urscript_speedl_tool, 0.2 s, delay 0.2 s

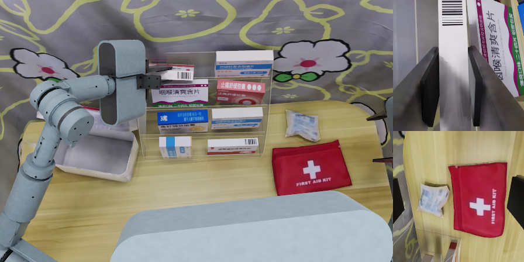R 414 816 272, -2 98 22, 9 22 -97, 88. L -73 749 402, 53 69 50, -4 60 -80, 20. Camera 1020, 0 94 34, 100 0 0

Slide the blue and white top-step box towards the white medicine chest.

speedl(in_tool([0.000, 0.000, 0.000, 0.00, 0.00, 0.00]), a=5) # right
rq_move(3) # right
speedl(in_tool([0.020, -0.019, -0.024, 0.00, 0.00, 0.00]), a=5) # left
rq_move(222) # left
